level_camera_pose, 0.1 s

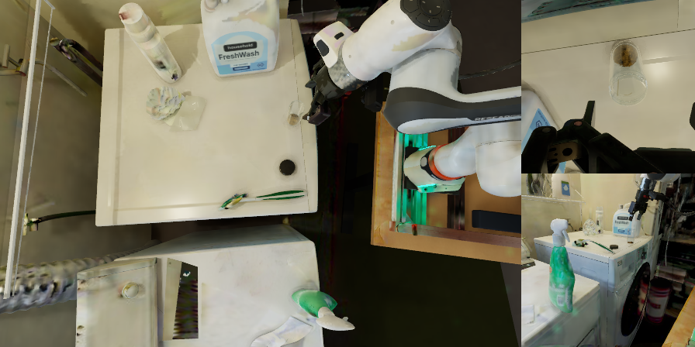R 123 605 296, -28 96 6, -12 2 -99, 88. Camera 836, 0 99 17, 100 0 0
R531651324472596506488502401088

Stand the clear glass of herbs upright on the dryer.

R532654326470595504489500401088
